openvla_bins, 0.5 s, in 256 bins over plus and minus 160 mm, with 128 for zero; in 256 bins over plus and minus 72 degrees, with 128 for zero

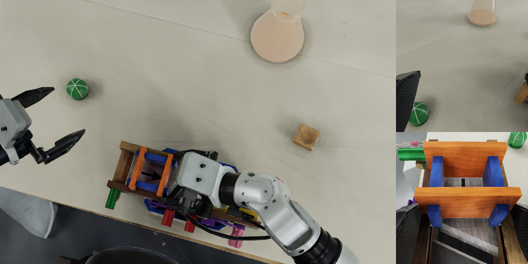R -43 73 808, -83 -11 54, 28 -92 25, 67. L -208 -30 781, 76 -46 45, 60 77 -22, 81. Camera 918, 0 -25 -97

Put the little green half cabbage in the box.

140 130 119 127 128 128 249 73 110 170 130 129 129 165
